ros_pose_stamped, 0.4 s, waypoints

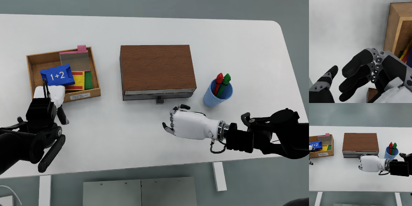R 379 -26 99, 25 2 -97, -7 100 0, 89, tips -44 100 190, -36 202 197, -49 123 148, -68 130 138, -87 137 128. L 428 329 63, -5 -39 -92, 98 16 -12, 89, tips 34 89 187, 33 208 192, 43 125 148, 65 130 140, 85 134 133. Camera 136 203 911, 34 -17 -92, -4 -99 17
right_pose: {position: {x: 0.3795, y: -0.0262, z: 0.0994}, orientation: {x: -0.034, y: 0.992, z: 0.006, w: 0.124}}
right_gripper: {position: 0.0893}
right_thumb: {thumb_x: -0.0445, thumb_y: 0.1001, thumb_z: 0.1897}
right_index: {index_x: -0.0362, index_y: 0.2022, index_z: 0.1965}
right_middle: {middle_x: -0.0492, middle_y: 0.1233, middle_z: 0.1484}
right_ring: {ring_x: -0.0682, ring_y: 0.1299, ring_z: 0.1376}
right_little: {little_x: -0.0875, little_y: 0.1365, little_z: 0.1279}
left_pose: {position: {x: 0.4276, y: 0.3291, z: 0.0625}, orientation: {x: 0.625, y: 0.754, z: -0.171, w: 0.108}}
left_gripper: {position: 0.0893}
left_thumb: {thumb_x: 0.0343, thumb_y: 0.0894, thumb_z: 0.1867}
left_index: {index_x: 0.0327, index_y: 0.2077, index_z: 0.1922}
left_middle: {middle_x: 0.0433, middle_y: 0.1250, middle_z: 0.1477}
left_ring: {ring_x: 0.0645, ring_y: 0.1300, ring_z: 0.1403}
left_little: {little_x: 0.0854, little_y: 0.1340, little_z: 0.1328}

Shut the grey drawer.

right_pose: {position: {x: 0.3791, y: -0.0263, z: 0.0992}, orientation: {x: -0.034, y: 0.992, z: 0.006, w: 0.123}}
right_gripper: {position: 0.0938}
right_thumb: {thumb_x: -0.0445, thumb_y: 0.1003, thumb_z: 0.1897}
right_index: {index_x: -0.0364, index_y: 0.2019, index_z: 0.1967}
right_little: {little_x: -0.0874, little_y: 0.1365, little_z: 0.1278}
left_pose: {position: {x: 0.4148, y: 0.3293, z: 0.0633}, orientation: {x: 0.624, y: 0.755, z: -0.173, w: 0.106}}
left_gripper: {position: 0.0941}
left_thumb: {thumb_x: 0.0343, thumb_y: 0.0895, thumb_z: 0.1868}
left_index: {index_x: 0.0328, index_y: 0.2073, index_z: 0.1924}
